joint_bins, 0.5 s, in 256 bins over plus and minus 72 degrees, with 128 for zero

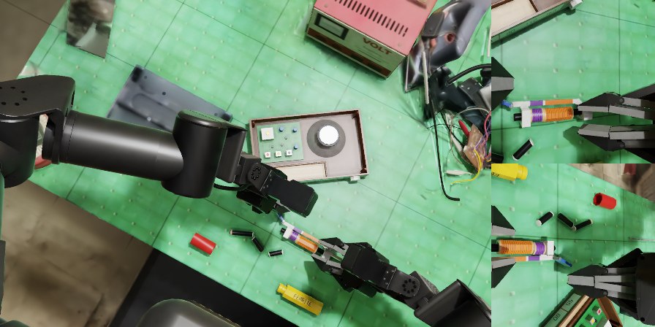R joints -27 -55 78 -99 -19 5 31, 267 -102 50, -2 72 -70, 100 2 -1, 23. L joints -43 38 -87 -104 23 40 -24, 312 10 50, 0 -52 -86, -100 0 0, 0. Camera 202 35 1059, 14 8 -99, 48 -88 0

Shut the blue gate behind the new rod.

129 122 127 133 127 118 131 35 128 128 128 128 128 128 128 0
